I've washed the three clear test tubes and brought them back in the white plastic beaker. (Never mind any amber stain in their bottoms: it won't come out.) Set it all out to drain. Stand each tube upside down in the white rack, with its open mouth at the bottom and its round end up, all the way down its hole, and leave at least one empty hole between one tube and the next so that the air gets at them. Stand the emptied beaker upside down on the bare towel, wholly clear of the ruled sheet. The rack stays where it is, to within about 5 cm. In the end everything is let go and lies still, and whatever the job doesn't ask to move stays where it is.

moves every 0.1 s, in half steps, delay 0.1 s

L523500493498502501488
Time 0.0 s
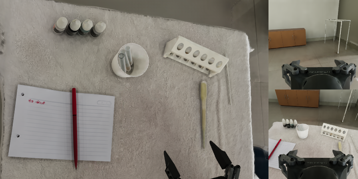C566 R589652255486557581599505514102e574611108 L459650325521528594598499479102e426644168

L547500484494506502488
L569498478493508503491e471496513
L571494479493508505500e462494519
L573496478493510505500
L575496478494510502500
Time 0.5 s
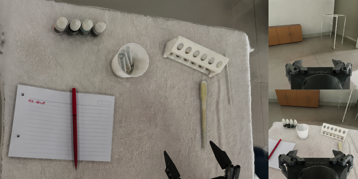C566 R589652255486557581599505514102e574611108 L471651321524535591596501474090e423643170

L571496477495510504500e486500525
L572496477493510503500e480500531
L571496477493510505500
L575496478494510502500
L572498477494508502500e433484581
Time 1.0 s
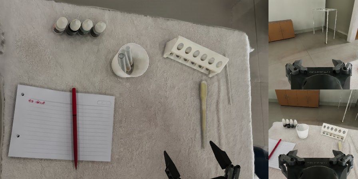C566 R589652255486557581599505514102e574611108 L489651315530541586594502466090e421644177

L571498477493508505500e413472608
L571498477494512507500
L576498475495512504500
L571500477493510505500e484480592
L572504477493510505500e490478596
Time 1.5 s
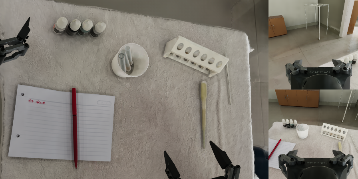C566 R589652255486557581599505514102e574611108 L507650309536547580591501459090e410640198

L568500482496510506500
L572506477493510505500
L571504477493510505500e522484575
L569504478493510505500e524482574
L568502481495508504500
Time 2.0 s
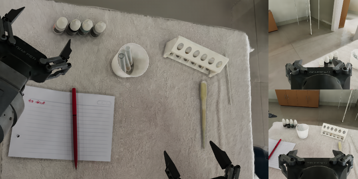C566 R589652255486557581599505514102e574611108 L525651303540554574587502451090e413636218

L571504479495508504500
L570508475493510503500e539484558
L566508481493510505500e537480558
L566506483495510504500
L569508480495510504500
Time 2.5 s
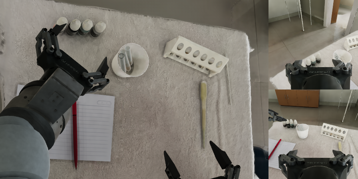C566 R589652255486557581599505514102e574611108 L543651298545559567583501444090e423632232

L563512480493508505500e547482544
L556510483495508504500e539478545
L545508489497506503500
L535510491496504501500
L529508491496504501500e516474537
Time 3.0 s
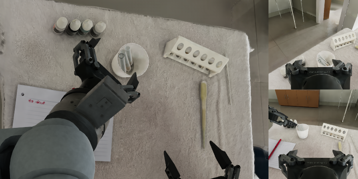C566 R589652255486557581599505514102e574611108 L557653293548563561578500438090e433629241

L515506494e502464544
L510502503
L508510499499500503500
L513512495e506470532
L514508497498502501500e503458542
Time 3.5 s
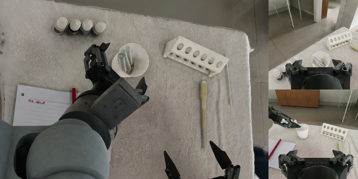C566 R589652255486557581599505514102e574611108 L562654291549564559577499437090e436625247

L510506503
L508510499499502503500
L511510496e505468530
L507504497e501468530
L500500504
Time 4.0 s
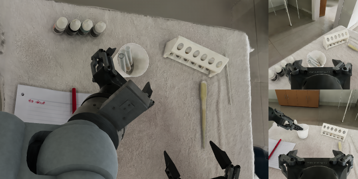C566 R589652255486557581599505514102e574611108 L565655290550565557576499435090e438618254

L496504501
L496504501
L496504501
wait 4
L505506509
L512514515
L515526518e509472522
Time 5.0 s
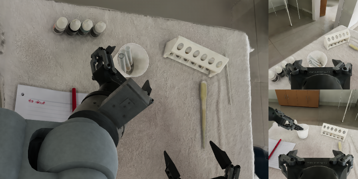C566 R589652255486557581599505514102e574611108 L565656291549565558576500435090e438616255

L515532518e509470524
L508522514
L504518505
L504516500
L504518499e502486510
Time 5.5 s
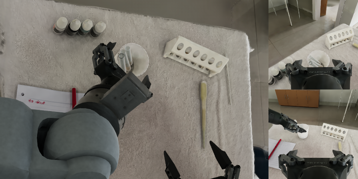C566 R589652255486557581599505514102e574611108 L567663294549565558576500436090e439612258

L504516499e501484513
L503504501500502500470
L502500499500502500470
L504498499500502500478
L502498499500502500493
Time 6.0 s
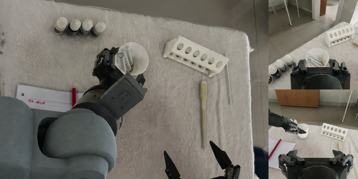C566 R589652255486557581599505514102e574611108 L567665294549565557576499435068e440611259

L502498499500500500493
L500498500500500500493
L502492499
L504486499
L502476499
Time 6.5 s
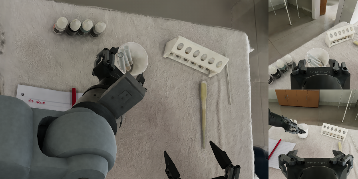C566 R589652255486557581599505514102e574611108 L567664294549566557576500435068e440610260

L502468499
L504476499
L503488501e501488508
Le500490506
hold
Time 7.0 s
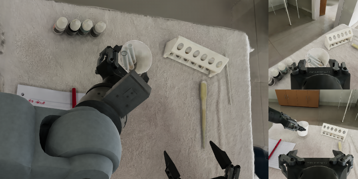C566 R589652255486557581599505514102e574611108 L568661294549566557576499435068e439609261

hold
hold
L492496495499510503490
L480492493496520506490
L466490496497528510490
L463488493497534510490e442416533
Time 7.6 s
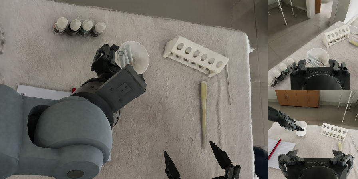C566 R589652255486557581599505514102e574611108 L564660293554569549567501426067e433602263

L460492492495536510490e442402533
L458492497497536510490
L455498496497536508490
L455500496497536508490e457414512
L455500500498534505490e468406512
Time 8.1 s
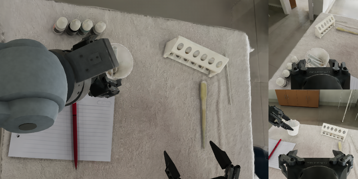C566 R589652255486557581599505514102e574611108 L555658290561574528541500409067e421585268

L455498506500534504490
L451504506500534504490
L456502508499534503490
L454504509498534501490e490444502
L453504512497534499504e496452501
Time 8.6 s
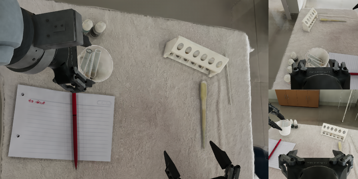C566 R589652255486557581599505514102e574611108 L545658289565576504508499400067e414569269

L452506514499534498500
L452508514499534498490
L454508513499534496490
L455506517498532494504
L457510516498532494500
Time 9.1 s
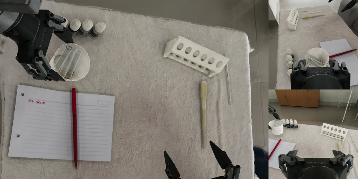C566 R589652255486557581599505514102e574611108 L533659290566573480474497403067e414563269

L458514514499534492490
L459518516498532490490e519536505
L458520518498532490504e524544506
L475516518499522492500
L489514517500512494490
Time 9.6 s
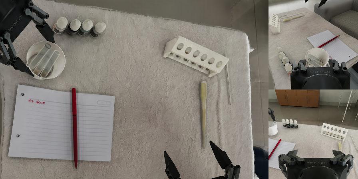C566 R589652255486557581599505514102e574611108 L523662291562567458445498416067e419569270

L495512508499506496490
L498512507500502500504
L502504506500500500518
L503500501500500500517
L500500500500500500513
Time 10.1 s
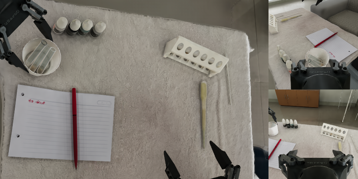C566 R589652255486557581599505514102e574611108 L522665292561565455442499419075e422572271

hold
hold
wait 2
L497474503
L492448507
L497456508
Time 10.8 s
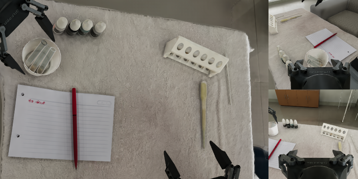C566 R589652255486557581599505514102e574611108 L522662293561565455441499419083e421571271

L501484502
L500502494
L499502496
L499502496
hold
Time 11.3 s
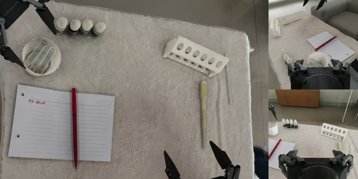C566 R589652255486557581599505514102e574611108 L522658294561565456442500419083e420568271

hold
hold
hold
R495498504504494494460 L500498500507504502500
R492494507508488488460 L500496500513510506500
R485494510511480485460 L501490502520516507500
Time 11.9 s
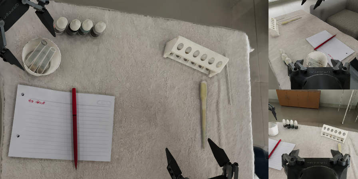C566 R589652255485556582599501517083e575611108 L521658293559567456440501420083e420567271

R482494513514476480460e536476495 L501488504527520509500
R482494513517476476467e535476495 L502488499529524508500
R481494512517476476480 L504486499528524506500
R481494512517478476493 L504488499528524506500
R480494514519478476500 L504488499528524506500
